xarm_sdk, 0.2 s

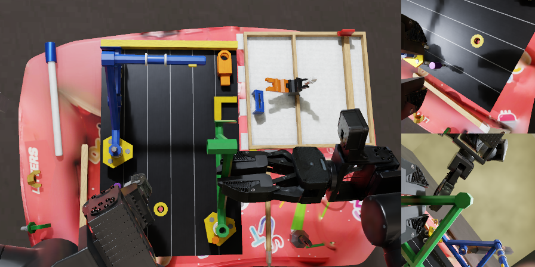R 329 -90 158, 0 100 -1, 78 0 -62, 14. L 307 89 113, 24 13 -96, -46 89 1, 33. Camera 301 7 858, 14 -8 -99, -1 -100 8
right.set_servo_cartesian([329.2, -89.5, 158.2, -90.8, -51.7, 0.8])
right.set_gripper_position(144)
left.set_servo_cartesian([306.6, 89.2, 113.3, 179.3, 15.8, -153.0])
left.set_gripper_position(346)

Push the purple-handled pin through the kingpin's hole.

right.set_servo_cartesian([329.2, -90.4, 155.1, -90.9, -51.6, 0.9])
right.set_gripper_position(0)
left.set_servo_cartesian([306.5, 89.1, 113.6, 179.3, 15.8, -153.1])
left.set_gripper_position(353)
